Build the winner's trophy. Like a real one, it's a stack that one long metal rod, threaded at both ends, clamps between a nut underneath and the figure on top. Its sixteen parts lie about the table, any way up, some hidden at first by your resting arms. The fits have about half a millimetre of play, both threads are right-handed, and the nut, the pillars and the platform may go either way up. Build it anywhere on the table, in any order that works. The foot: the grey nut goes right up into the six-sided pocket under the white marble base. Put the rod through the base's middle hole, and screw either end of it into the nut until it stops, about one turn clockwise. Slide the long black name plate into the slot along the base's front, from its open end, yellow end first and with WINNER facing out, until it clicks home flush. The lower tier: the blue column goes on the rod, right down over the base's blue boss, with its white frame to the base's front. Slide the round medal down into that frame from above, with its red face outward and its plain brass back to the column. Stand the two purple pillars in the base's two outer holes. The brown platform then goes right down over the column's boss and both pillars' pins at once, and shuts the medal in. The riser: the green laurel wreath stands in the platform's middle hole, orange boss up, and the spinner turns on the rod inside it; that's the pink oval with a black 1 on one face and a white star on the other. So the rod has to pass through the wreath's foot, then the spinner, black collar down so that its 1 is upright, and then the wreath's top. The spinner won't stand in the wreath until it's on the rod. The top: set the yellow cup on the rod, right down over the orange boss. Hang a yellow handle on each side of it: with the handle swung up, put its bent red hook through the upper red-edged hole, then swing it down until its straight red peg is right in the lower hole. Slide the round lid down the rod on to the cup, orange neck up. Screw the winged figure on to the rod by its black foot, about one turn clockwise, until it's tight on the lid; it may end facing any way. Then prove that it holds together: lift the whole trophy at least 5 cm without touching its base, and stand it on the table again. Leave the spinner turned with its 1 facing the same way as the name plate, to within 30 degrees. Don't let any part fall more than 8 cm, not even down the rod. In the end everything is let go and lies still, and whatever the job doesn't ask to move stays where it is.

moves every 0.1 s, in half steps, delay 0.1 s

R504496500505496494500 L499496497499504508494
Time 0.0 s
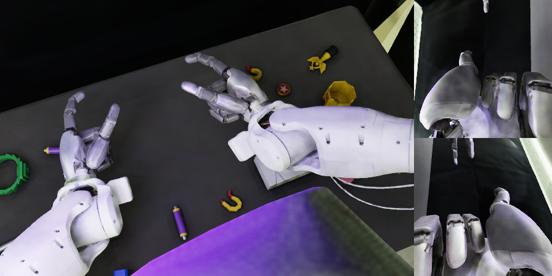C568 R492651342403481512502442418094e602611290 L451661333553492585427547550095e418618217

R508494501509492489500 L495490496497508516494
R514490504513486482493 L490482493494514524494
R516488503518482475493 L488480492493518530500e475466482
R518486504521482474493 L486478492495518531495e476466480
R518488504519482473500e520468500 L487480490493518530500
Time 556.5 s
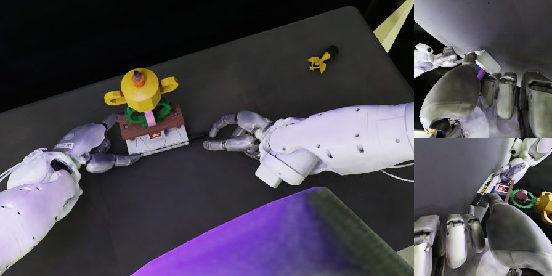C568 R503689327414550492471438427037e595599297 L457692326561577518472499596070e425605237

R494500499
R495500498
R495500498
R494500499
R492500499
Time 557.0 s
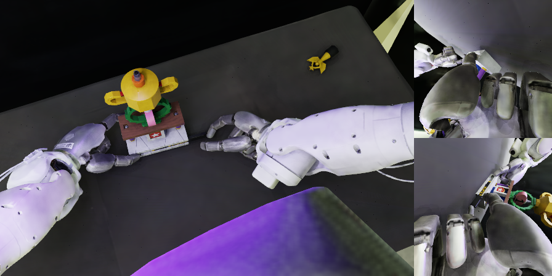C568 R501689327414550492471438427037e594599297 L457692326561577518472499596070e425605237

R495500498
R495500498
R492502499
R492500499
R495500498
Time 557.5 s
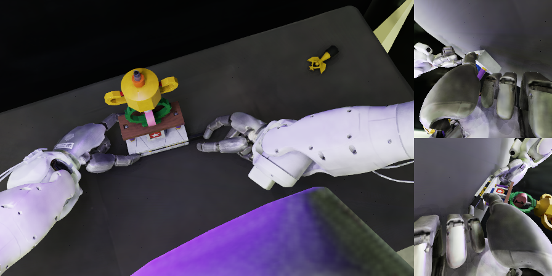C568 R499689326414550492471438427037e593600298 L457692326561577518472499596070e425605237

R495500498
R492500499
R492500499
R495500498
R495500498
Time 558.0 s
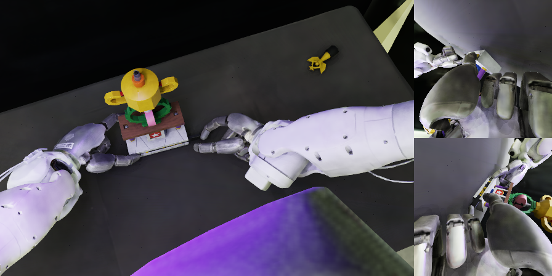C568 R497688326414550492471438427037e591600298 L457692326561577518472499596070e425605237

R492500499
R492500499
R495500498
R495500498
R492502499
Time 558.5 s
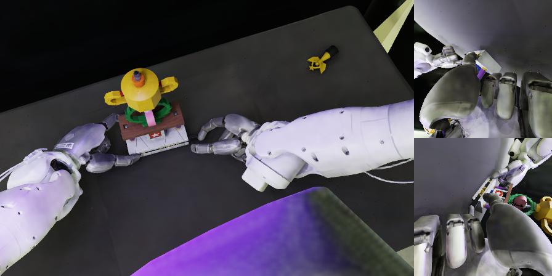C568 R496688325414550492471438427037e590600298 L457692326561577518472499596070e425605237

R492502499
R495500498
R495500498
R493500497
R493500497
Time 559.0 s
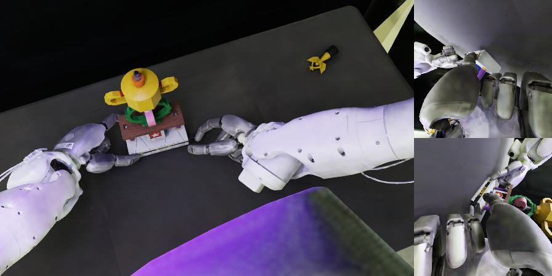C568 R494689325414550492471438427037e589601298 L457692326561577518472499596070e425605237

R494500499
R494500499
R493500497
R493500497
R493500497
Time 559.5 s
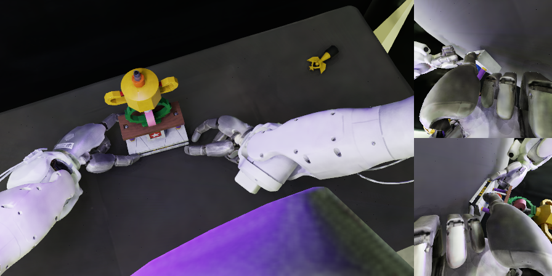C568 R492688324414550492471438427037e588601298 L457692326561577518472499596070e425605237

R494500499
R494502499
R495502498
R496500498
R496500498
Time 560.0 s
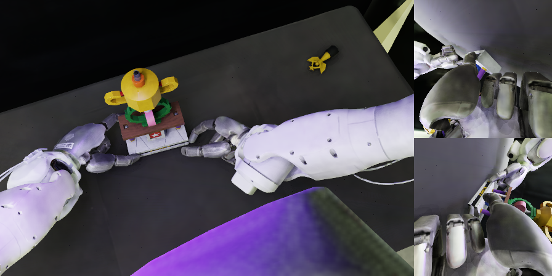C568 R491689324414550492471438427037e587602299 L457692326561577518472499596070e425605237

R495500498
R494500499
R495500498
R493500497
R500500500
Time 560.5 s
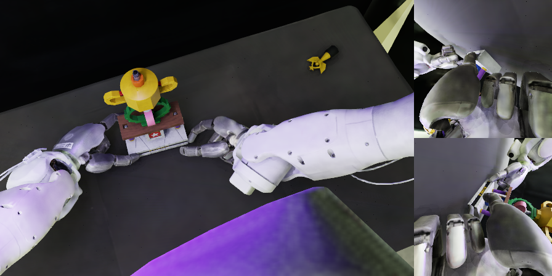C568 R490689324414550493470439427037e586602299 L457692327561577519472499596070e425605237

R500500500
hold
hold
hold
R514472504
R530444507
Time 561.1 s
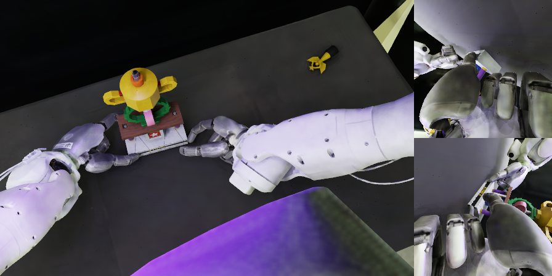C568 R492685324414550492471438427037e589597298 L457692327561577519472499596070e425605237

R526416510
R515398507
R506400505
R503410503
R501450503
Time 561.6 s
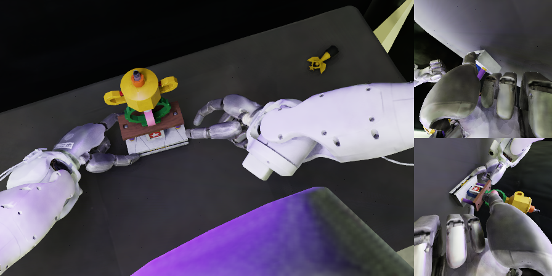C568 R495663325414550492471438427037e596587298 L457692327561577519472499596070e425605237

R501486503
hold
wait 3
R502502501503500499500e500500500
R503506508506496496500e497500501
R507510519513492495500e496500500
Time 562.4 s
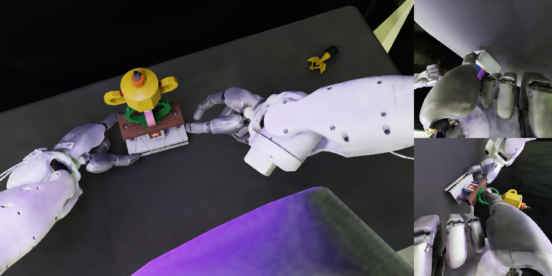C568 R495661326415551492471440425037e598584298 L457692327561577519472499596070e425605237

R512514527519488493500e495500502
R516518533525482489500e493500501
R520524538528478486500e492500503
R525530542531474481500e489500504
R532536545533470476500e489500504
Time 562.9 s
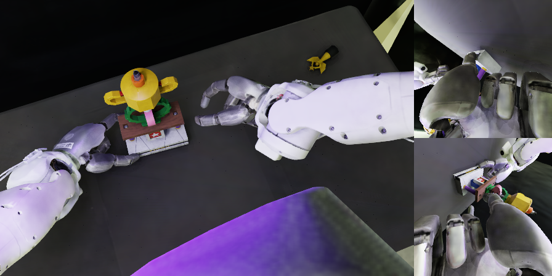C568 R500667335423563491480462410037e596584298 L457692327561577519472499596070e425605237

R540540547535468472500e489500504
R551544547535464467500e489498504
R562546548534462463500e488498503
R571546552532462458500e488498503
R579546553531462455500e488498503
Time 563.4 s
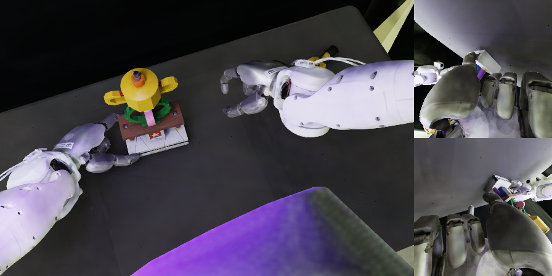C568 R515679348451587493506496400037e593583299 L457692327561577519472499596070e425605237

R589542556529462452500e488498503
R597536557528462447500e488498503
R602528562527464446500e488498503
R603520562523468445500e488500503
R604510561520470446500e490500502
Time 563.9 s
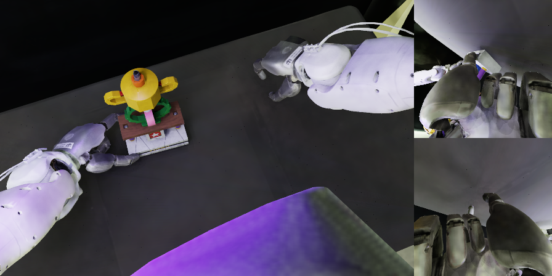C568 R545688366503599510543508410037e590583300 L457692327561577519472499596070e425605237

R602500560520474447500e490498502
R596490559518478451500e490498502
R583484553515480456500e493498501
R571482546513484462500e493498501
R556482536510488469500e493498501
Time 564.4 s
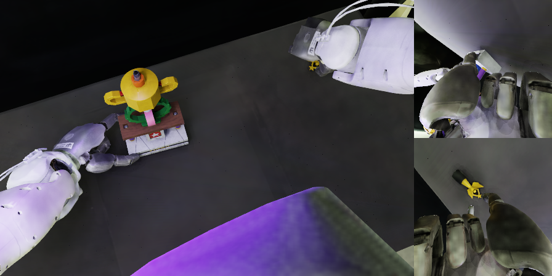C568 R566686379537589527559500420037e588583300 L457692327561577519472499596070e425605237

R540484527508492477500e496498500
R522490514504496486500e498500499
R506496505e500500500
hold
hold
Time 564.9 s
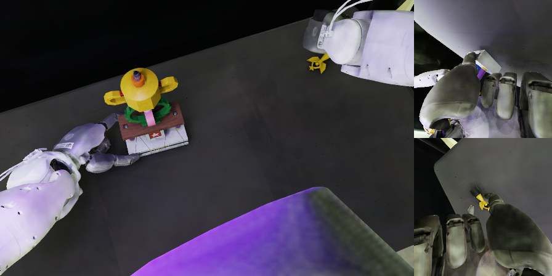C568 R572683383545583531562496422037e587583300 L457692327561577519472499596070e425605237

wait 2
R505508502
R508514506
R506514507
R502510505
R501510503502498501500
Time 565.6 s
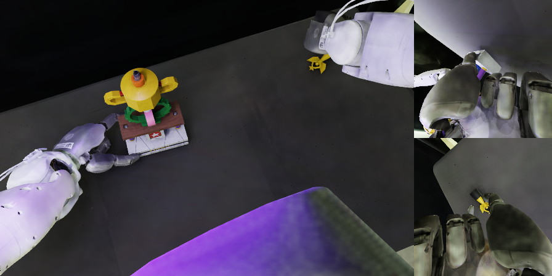C568 R574686384546583531562495422037e587586300 L457692327561577519472499596070e425605237

R503510503
R505510504
R503508503
R501508503
R501506503
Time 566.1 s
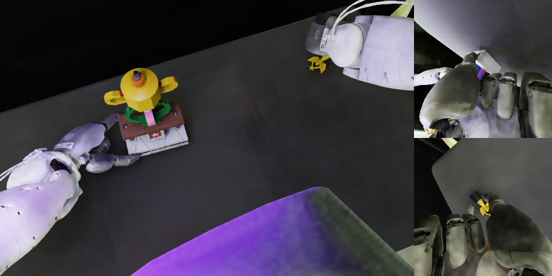C568 R575688385546583532563496422037e586588300 L457692327561577519472499596070e425605237

R501506503
R501506503
R502506501
R501506503
R501506503
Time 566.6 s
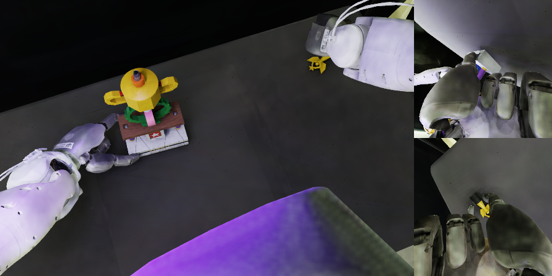C568 R576690386546583532563496422037e586590300 L457692327561577519472499596070e425605237

R500506500
R502506501
R501506503
R501506503
R501506503
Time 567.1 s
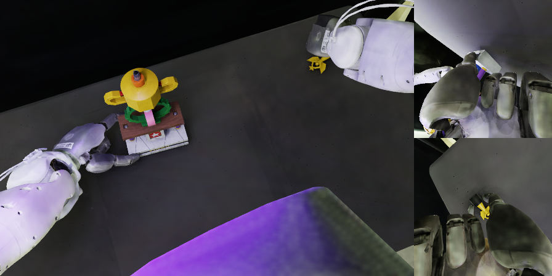C568 R576691386546583532563496422037e585592300 L457692327561577519472499596070e425605237

R501506503
hold
R498502499500500500462
R498500499500500500462
R498500499500500500482
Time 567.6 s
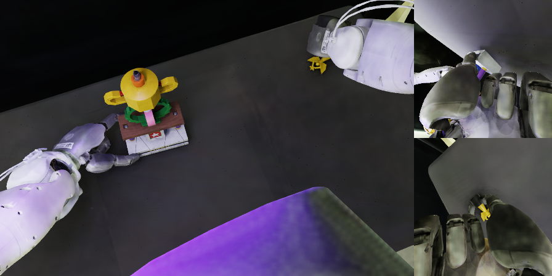C568 R576692386545583532563496422021e585593300 L457692327561577519472499596070e425605237

R500500500500500500482
R500500500501500498482
hold
hold
hold
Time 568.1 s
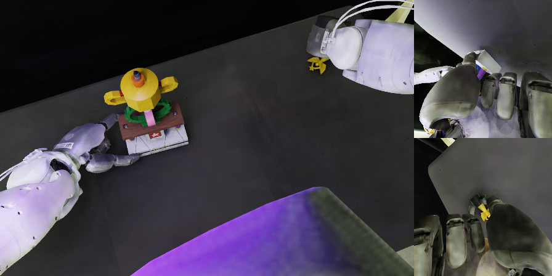C568 R576691386546583532563496422021e586590300 L457692327561577519472499596070e425605237

hold
R500478500
R500456500
R503438503
R502430501
R502432501
R502440501
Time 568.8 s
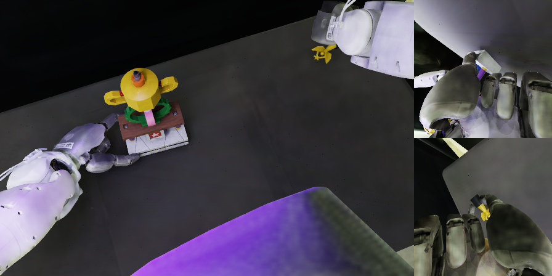C568 R576677386546583533563496422021e589581300 L457692327561577519472499596070e425605237

R502468501
R502490501
hold
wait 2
R488502497498502505490e500502500
R453502487495508520490e503502499
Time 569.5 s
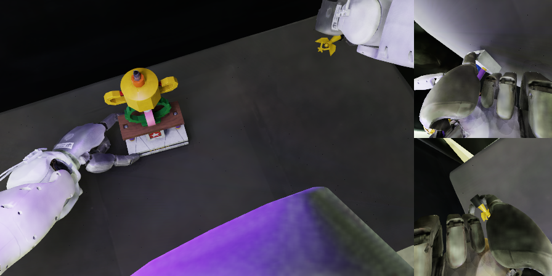C568 R575673386545584532562496422021e591577299 L457692327561577519472499596070e425605237

R410500476490514537490e505502498
R370490467485518552490e507504499
R342470457481520562490e510504498
R323446450475522570490e512504497
R318418446471520573490e512504497
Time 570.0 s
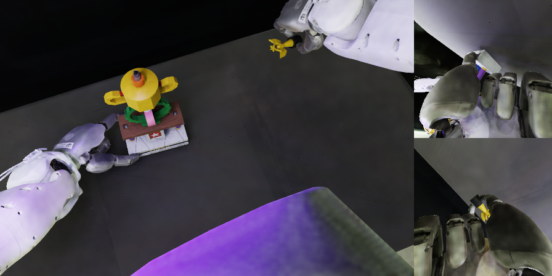C568 R534664375495599510544511411021e593577299 L457692327561577519472499596070e425605237

R325394445470514572490e512502497
R341374443469510569490e512502497
R365368443470506561490e512502497
R396376453475502550490e511502496
R429400463481500537490e508502497
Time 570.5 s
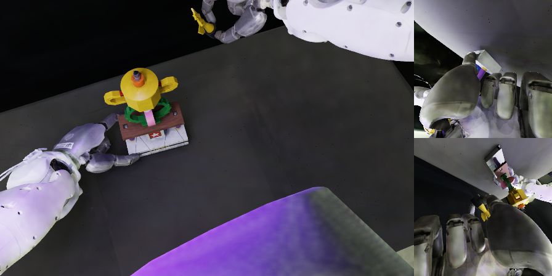C568 R500634362445583489532508406021e596578298 L457692327561577519472499596070e425605237

R462440476487498523490e505500498
R488478492496500509490e503500499
R498496499
hold
hold
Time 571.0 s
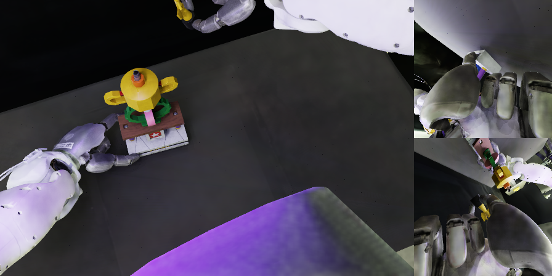C568 R495627359437576484532506405021e596579298 L457692327561577519472499596070e425605237

hold
R480496482494494508490e497508503
R435484435480482528490e490528507
R398464390467472553490e483552508
R397442378461470566490e484564506
R425434400466476561490e486562502
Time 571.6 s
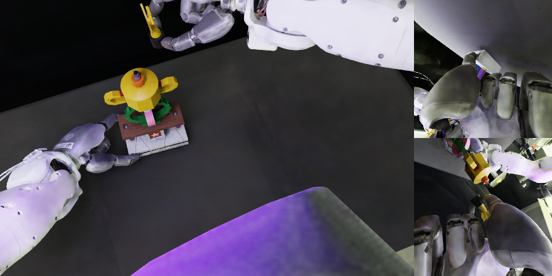C568 R477619340421545458547501412021e595585299 L457692327561577519472499596070e425605237

R459452440477486540490e491542500
R486480478491496516490e496516498
R497496497
hold
hold
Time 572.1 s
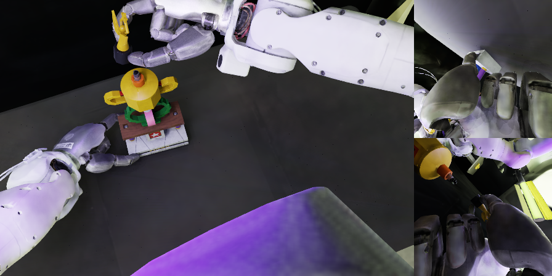C568 R472613332417526450552501414021e593592299 L457692327561577519472499596070e425605237

hold
R502500501502500496490
R505502502503500493490
R505502502503500493490
R505504502504500491490
R505504502505500489490
R504502502504500491490
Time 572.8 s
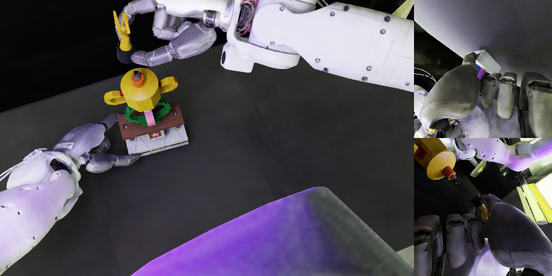C568 R473613333419534452552500414021e594590299 L457692327561577519472499596070e425605237

R504502500504500491490
R506504501505500489490
R505504502504500491490
R502504501
R500506500
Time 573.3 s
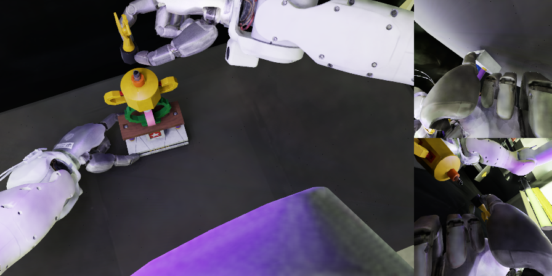C568 R474614333422540453551499414021e594588299 L457692327561577519472499596070e425605237

R500508500
R500508500
R500506500
R500506500
R500506500
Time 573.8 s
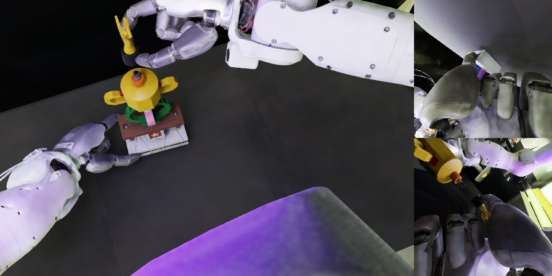C568 R474615333422540453551499414021e594589299 L457692327561577519472499596070e425605237

R500508500
R500508500
R500506500
R500506500
R500506500
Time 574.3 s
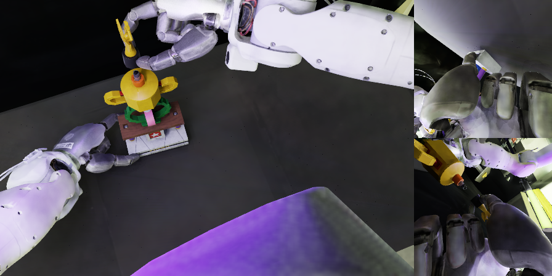C568 R474617333422540453551499414021e594589299 L457692327561577519472499596070e425605237

R500506500
R500508500
R500506500
R500506500
R500506500
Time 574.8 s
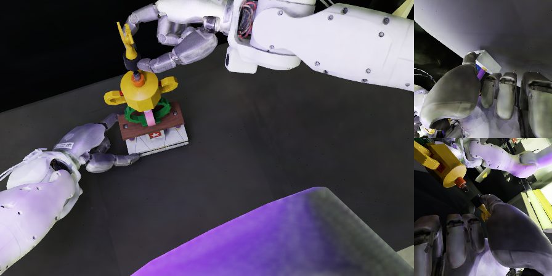C568 R474619333422540453551499414021e594590299 L457692327561577519472499596070e425605237

R500508500
R500508500
R500506500
R500506500
R500506500
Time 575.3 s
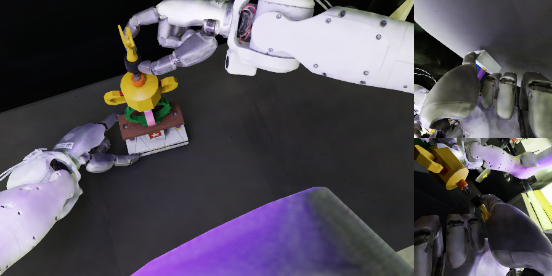C568 R474620333422540453551499414021e593591299 L457692327561577519472499596070e425605237

R500508500
R500508500
R500506500
R500504500
R500506500
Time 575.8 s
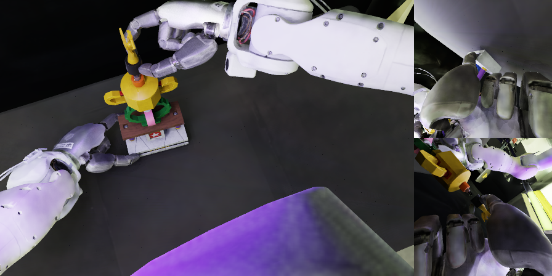C568 R474622333422540453551499414021e593591299 L457692327561577519472499596070e425605237

R500508500
R500508500
R500506500
R500504500
R500504500
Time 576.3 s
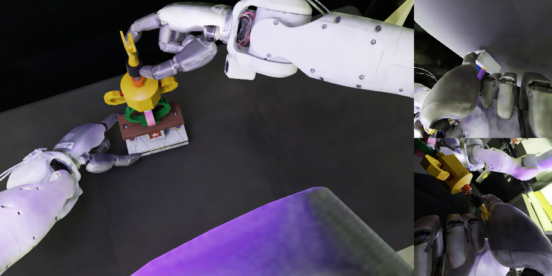C568 R474624333422540453551499414021e593592299 L457692327561577519472499596070e425605237

R500506500
R500506500
R500506500
R500506500
R500506500
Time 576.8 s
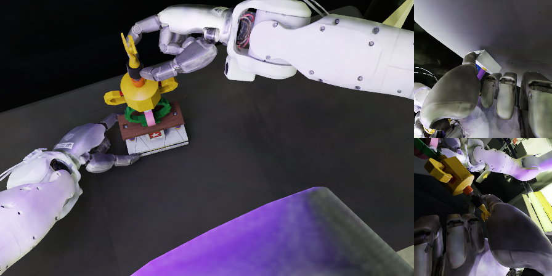C568 R474625333422540453551499414021e593593299 L457692327561577519472499596070e425605237

R500506500
R500506500
R500506500
R500506500
R500506500
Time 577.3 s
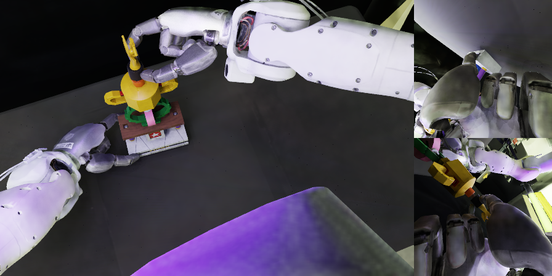C568 R474626333422540453551499414021e592593299 L457692327561577519472499596070e425605237

hold
hold
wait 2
R501502498500510500490
R502502496500522500490
R503502497500532500490
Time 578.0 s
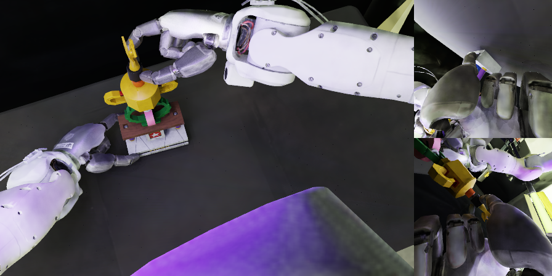C568 R474626333417540462541500409021e595593298 L457692327561577519472499596070e425605237

R503502497500536500490
R503502497498536499490
R502502496498536499490
R502502496500536500490
R500502496500536500490
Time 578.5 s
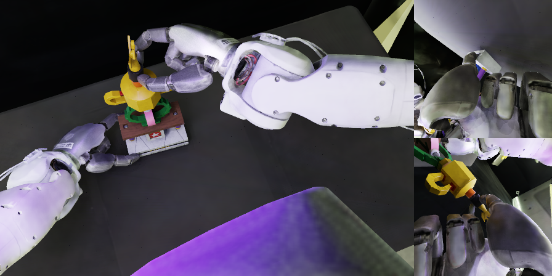C568 R475627332409540490511500401021e597593297 L457692327561577519472499596070e425605237

R500502496498530499490
R500500496498526499490
R499500497500514500490
hold
hold
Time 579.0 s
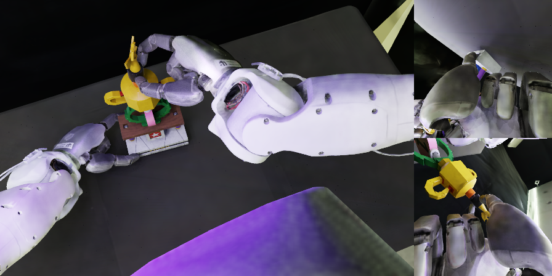C568 R474626332409540506493500400021e595593298 L457692327561577519472499596070e425605237

hold
R501502498500500500521
R501502498500500500521
R500502500498500499519
hold
hold
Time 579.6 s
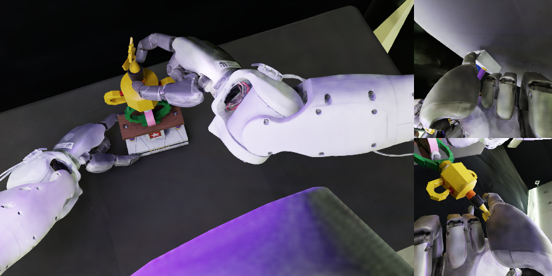C568 R474627331409540506493499400037e596593298 L457692327561577519472499596070e425605237

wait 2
R498498499500490500500
R496498498500480500500
R497502501500474500500
R499502502500468500500
R499500502500466500500
